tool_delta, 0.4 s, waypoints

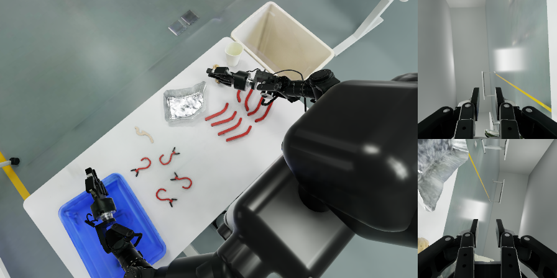R 6 967 548, -91 20 37, -23 -97 -4, 29. L -417 922 129, -45 10 89, 1 99 -10, 23. Camera 1121, 0 96 26, 100 0 0

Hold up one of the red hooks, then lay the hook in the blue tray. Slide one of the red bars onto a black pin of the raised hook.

R532466457509531459500 L539533470480526538499
